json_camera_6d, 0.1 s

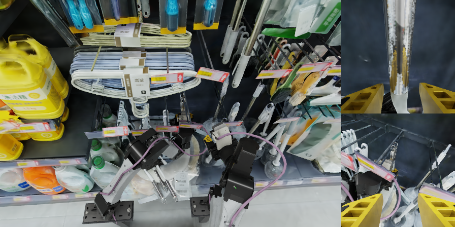R 165 81 749, -26 -53 81, 90 -43 1, 43. L 72 8 1063, 4 -79 61, 99 -3 -10, 43. Camera 1245, 0 -57 -82
{"right": {"position": [0.165, 0.081, 0.749], "rotation": [-0.340, -0.731, -0.592, 0.903, -0.429, 0.011], "gripper": 0.043}, "left": {"position": [0.072, 0.008, 1.063], "rotation": [-0.097, -0.615, -0.782, 0.994, -0.027, -0.102], "gripper": 0.043}}

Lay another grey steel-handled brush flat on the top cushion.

{"right": {"position": [0.164, 0.081, 0.750], "rotation": [-0.340, -0.730, -0.592, 0.903, -0.430, 0.012], "gripper": 0.044}, "left": {"position": [0.072, 0.008, 1.067], "rotation": [-0.070, -0.621, -0.781, 0.996, -0.004, -0.086], "gripper": 0.044}}
